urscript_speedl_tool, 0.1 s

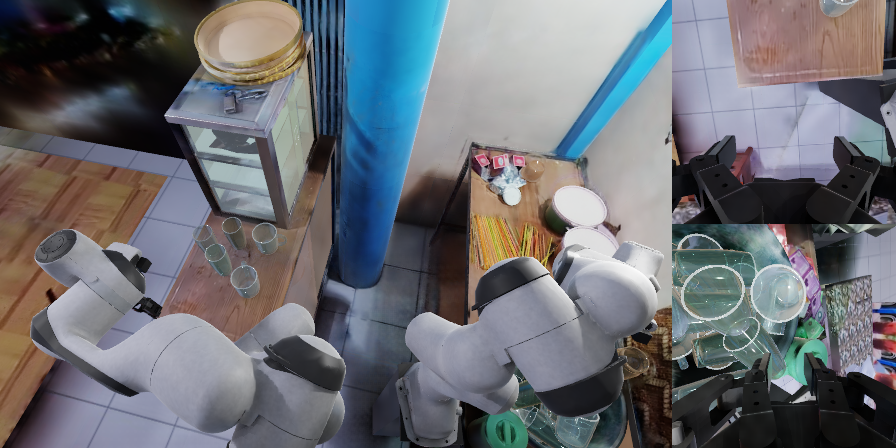R 608 966 206, -19 80 -56, -35 -59 -72, 30. L -477 872 313, -2 100 2, 95 2 -30, 85. Camera 1207, 0 84 54, 100 0 0

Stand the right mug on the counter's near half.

speedl(in_tool([0.180, 0.079, 0.153, -0.37, -0.31, 0.08]), a=5) # right
rq_move(165) # right
speedl(in_tool([0.000, 0.000, 0.000, 0.00, 0.00, 0.00]), a=5) # left
rq_move(0) # left
